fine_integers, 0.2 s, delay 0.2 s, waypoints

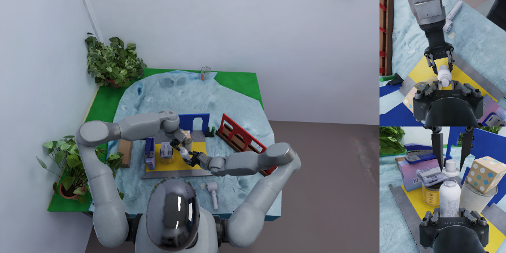R 487 -6 118, 50 61 -62, 83 -54 15, 44. L 480 12 229, 3 -20 -98, -70 69 -17, 31. Camera -132 -40 1397, 55 1 -84, 2 -100 1
48714,-607,11769,-22252,-13155,-11842,4356,47979,1219,22926,11784,-28455,3114,3104

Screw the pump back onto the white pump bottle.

48653,-625,11684,-22265,-13135,-11824,0,48031,956,21732,11806,-28461,3097,0
